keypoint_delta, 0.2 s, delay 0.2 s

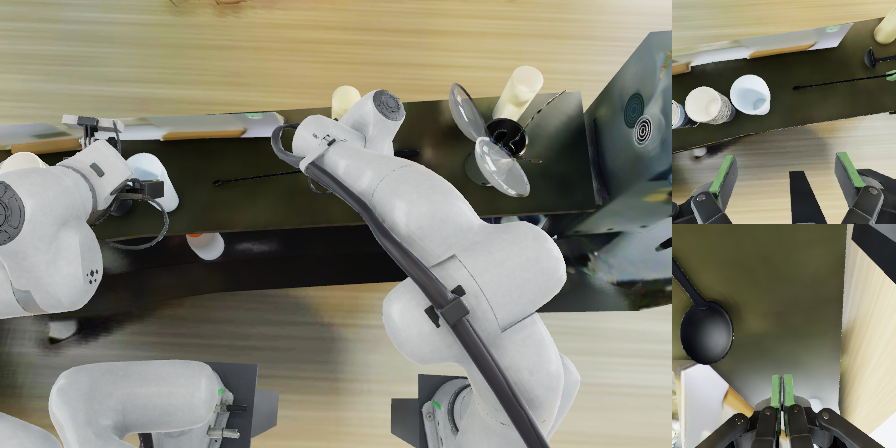R -47 1065 508, -43 90 4, -12 -1 -99, 6. L -353 792 354, 2 87 49, 100 1 -6, 91. Camera 1188, 1 94 33, 100 -1 0

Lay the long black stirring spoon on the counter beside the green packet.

R518577500498499494500500506
